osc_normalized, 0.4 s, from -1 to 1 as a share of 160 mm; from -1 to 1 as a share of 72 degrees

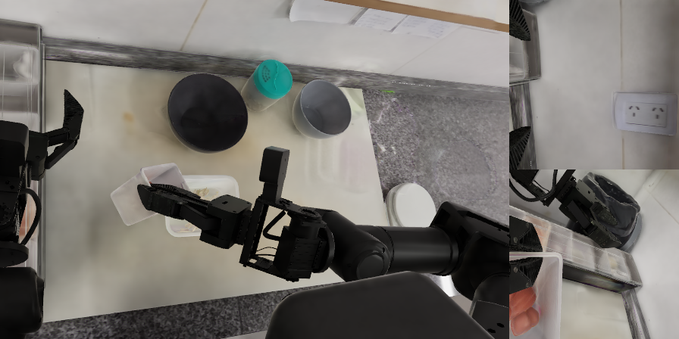R 305 68 221, 46 73 -51, 31 -67 -67, 4. L 491 223 208, 96 -14 -24, -14 -99 1, 95. Camera 153 204 894, 24 -43 -87, -12 -90 41

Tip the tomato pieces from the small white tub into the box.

[-0.034, -0.016, 0.013, 0.017, 0.014, -0.047, 1.00, 0.000, 0.000, 0.000, 0.000, 0.000, 0.000, -1.00]
